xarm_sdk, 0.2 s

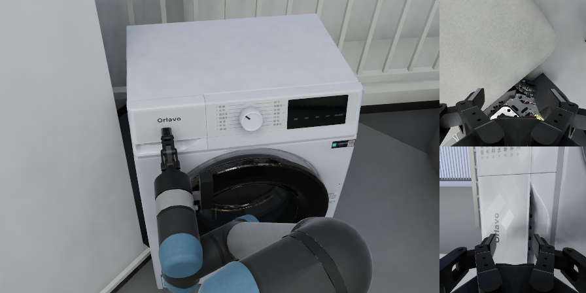R 686 -465 344, 74 -67 5, 3 -3 -100, 50. L 329 250 303, -3 1 -100, -65 -76 2, 85. Camera 172 8 1021, 44 -56 -70, -78 -62 1
right.set_servo_cartesian([686.4, -464.8, 343.8, -87.3, -0.3, -131.9])
right.set_gripper_position(501)
left.set_servo_cartesian([328.8, 250.1, 303.5, 179.1, 1.8, -40.8])
left.set_gripper_position(850)

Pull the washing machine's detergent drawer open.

right.set_servo_cartesian([695.7, -474.5, 343.8, -87.4, -0.2, -131.9])
right.set_gripper_position(500)
left.set_servo_cartesian([328.8, 250.2, 303.3, 179.1, 1.8, -40.8])
